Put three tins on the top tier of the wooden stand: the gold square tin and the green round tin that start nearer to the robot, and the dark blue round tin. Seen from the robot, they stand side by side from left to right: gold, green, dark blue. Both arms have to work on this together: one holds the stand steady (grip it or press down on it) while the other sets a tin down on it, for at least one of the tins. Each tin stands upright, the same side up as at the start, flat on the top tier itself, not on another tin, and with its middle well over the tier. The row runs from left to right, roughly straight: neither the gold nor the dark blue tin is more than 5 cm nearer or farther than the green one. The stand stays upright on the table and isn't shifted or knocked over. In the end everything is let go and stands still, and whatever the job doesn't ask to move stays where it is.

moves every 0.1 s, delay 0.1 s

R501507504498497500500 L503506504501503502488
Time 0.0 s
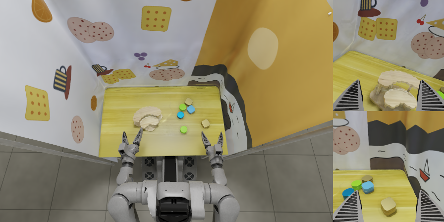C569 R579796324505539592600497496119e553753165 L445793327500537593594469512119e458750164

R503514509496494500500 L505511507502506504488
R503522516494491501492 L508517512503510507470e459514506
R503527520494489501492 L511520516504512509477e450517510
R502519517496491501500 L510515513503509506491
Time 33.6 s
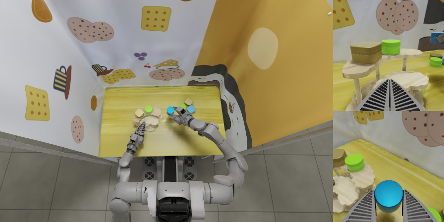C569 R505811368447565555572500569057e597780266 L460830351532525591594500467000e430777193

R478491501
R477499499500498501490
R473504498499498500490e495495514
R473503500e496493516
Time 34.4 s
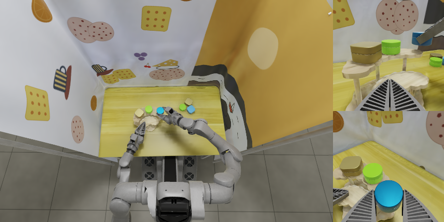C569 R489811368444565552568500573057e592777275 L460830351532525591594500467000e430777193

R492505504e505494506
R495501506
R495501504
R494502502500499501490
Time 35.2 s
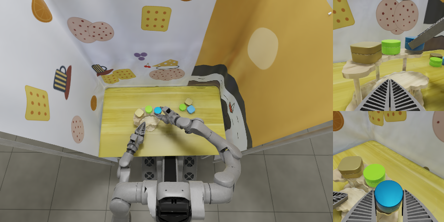C569 R484814369444564552568500574057e592776278 L460830351532525591594500467000e430777193

R498500501e505495504
R502498503
hold
hold
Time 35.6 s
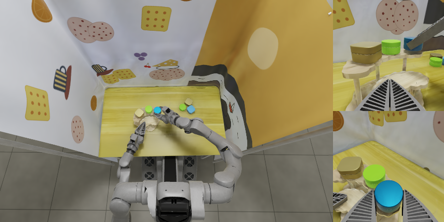C569 R484814370444564552568499574057e592775278 L460830351532525591594500467000e430777193

hold
hold
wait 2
R500503500
R500505500
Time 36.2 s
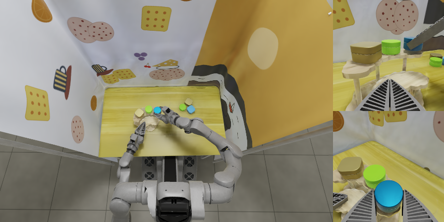C569 R484814370443564552568500574057e593775278 L460830351532525591594500467000e430777193

R500505500
R501504500
R501504499
R501504499
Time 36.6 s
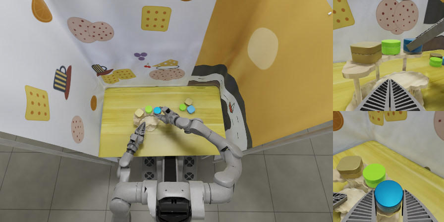C569 R484815370443564552568500574057e593775278 L460830351532525591594500467000e430777193

R500503499500500500514
R500502500500500500514
R500501500500500500511
hold
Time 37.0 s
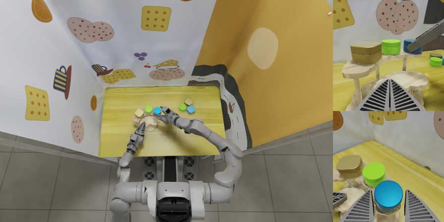C569 R484816370443564552568500574069e593775278 L460830351532525591594500467000e430777193

hold
hold
hold
R505491496
